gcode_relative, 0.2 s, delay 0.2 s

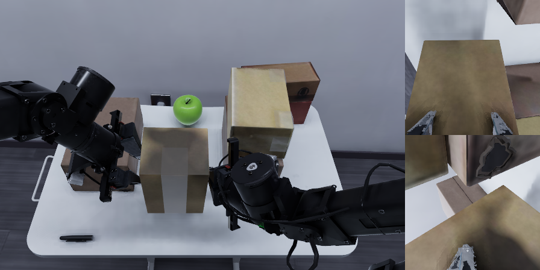R 240 -37 165, 74 47 -49, -54 -3 -84, 0. L 241 97 174, 15 -50 -85, 99 0 17, 44. Camera -120 -4 698, 65 -3 -76, -2 -100 2

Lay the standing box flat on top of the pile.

T1 G91 G1 X12.3 Y1.0 Z40.1 A0.3 B0.1 C0.4 S0.0
T2 G91 G1 X11.1 Y1.4 Z38.9 A-2.0 B-8.2 C-1.1 S44.6
